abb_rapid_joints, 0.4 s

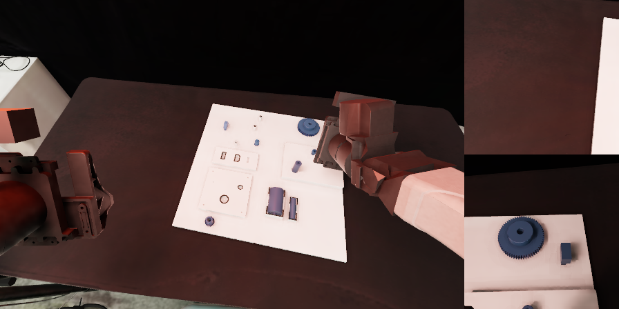R joints 12 113 81 -11 18 16, 509 -187 74, 75 -16 -64, -21 -98 -1, 30. L joints 0 72 70 -41 -1 -1, 335 252 213, 74 2 -67, 2 -100 0, 73. Camera 225 38 528, 53 0 -85, 1 -100 1
T_ROB_R: MoveAbsJ [11.9,113.4,81.4,-10.6,17.9,16.3], vmax, fine, tool0;
T_ROB_R: g_MoveTo 30.3;
T_ROB_L: MoveAbsJ [0.1,71.6,70.3,-40.7,-1.1,-1.0], vmax, fine, tool0;
T_ROB_L: g_MoveTo 73.2;

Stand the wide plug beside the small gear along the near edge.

T_ROB_R: MoveAbsJ [7.9,119.5,92.4,-12.4,14.6,12.7], vmax, fine, tool0;
T_ROB_R: g_MoveTo 30.4;
